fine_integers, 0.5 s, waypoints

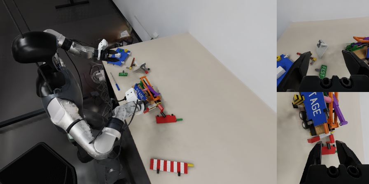R 347 -122 114, 64 40 -66, 76 -15 64, 26. L 323 232 166, 93 -19 -32, -21 -98 -1, 63. Camera 117 -545 792, 26 58 -77, 92 -40 0
34676,-12168,11369,19154,19108,11880,2591,32273,23204,16643,24484,-2622,17563,6336

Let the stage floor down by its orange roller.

35118,-10784,10929,15839,19680,11651,2618,32271,23214,16660,24500,-2619,17616,6248
